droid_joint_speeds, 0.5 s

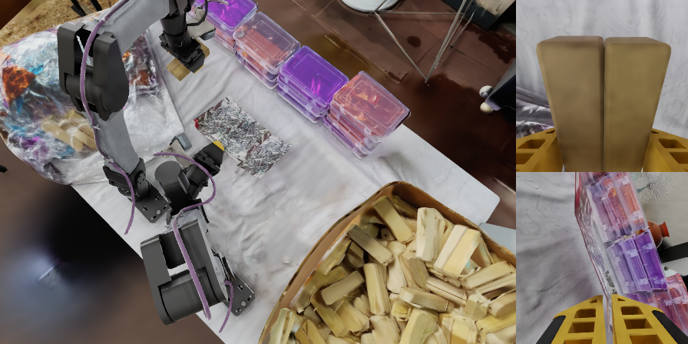R joints 68 85 14 48 45 -47, 225 79 99, 90 33 -28, 39 -32 86, 2. L joints 24 111 91 -71 0 21, 330 308 119, -1 0 -100, 5 -100 0, 49. Camera 98 -202 893, 19 19 -96, 71 -71 0

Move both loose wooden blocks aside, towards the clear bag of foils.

[0.00, 0.25, -0.04, 0.29, 0.00, 0.00, 1.00, 0.00, 0.00, 0.00, 0.00, 0.00, 0.00, 0.58]
